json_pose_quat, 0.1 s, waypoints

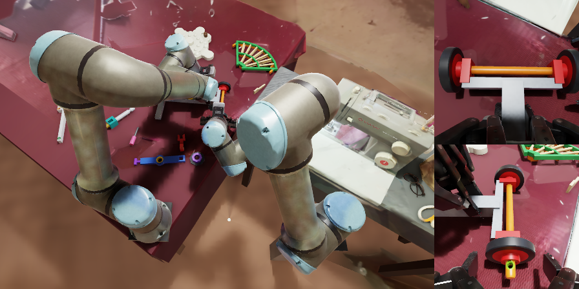R 426 63 32, 69 -5 -73, -7 -100 0, 82. L 525 117 40, -4 -34 -94, -100 8 2, 29. Camera -198 44 975, 47 3 -88, 3 -100 -1
{"right": {"position": [0.426, 0.063, 0.032], "rotation": [0.013, 0.928, -0.035, 0.371], "gripper": 0.082}, "left": {"position": [0.525, 0.117, 0.040], "rotation": [0.133, 0.668, -0.724, 0.110], "gripper": 0.029}}

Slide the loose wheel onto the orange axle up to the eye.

{"right": {"position": [0.408, 0.063, 0.045], "rotation": [0.013, 0.928, -0.033, 0.371]}, "left": {"rotation": [0.133, 0.668, -0.724, 0.112], "gripper": 0.000}}
